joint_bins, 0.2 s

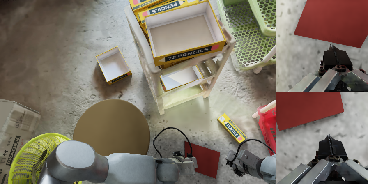R joints -162 -70 34 78 99 18 -2, 333 -263 50, 10 26 -96, 87 -50 -5, 0. L joints 2 -79 98 -75 -63 26 -17, 344 -61 49, 23 -27 -93, -97 -15 -20, 0. Camera 301 3 1071, 35 17 -92, 6 -99 -16

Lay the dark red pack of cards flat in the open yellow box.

127 127 123 129 116 136 134 0 127 128 131 127 133 128 125 0
